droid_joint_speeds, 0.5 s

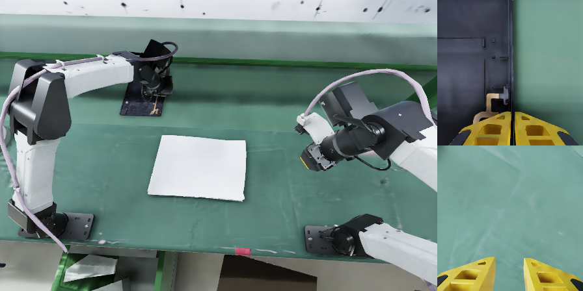R joints 25 68 54 -65 -2 -10, 198 -299 133, 16 11 -98, 58 -81 0, 21. L joints -28 137 106 -36 -10 -26, 497 172 7, 42 -1 -91, 0 -100 1, 1. Camera -18 -70 653, 41 3 -91, 5 -100 -1

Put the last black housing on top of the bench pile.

[0.00, 0.00, 0.00, 0.00, 0.00, 0.00, 0.77, 0.00, -0.09, 0.25, -0.34, 0.00, 0.00, 1.00]
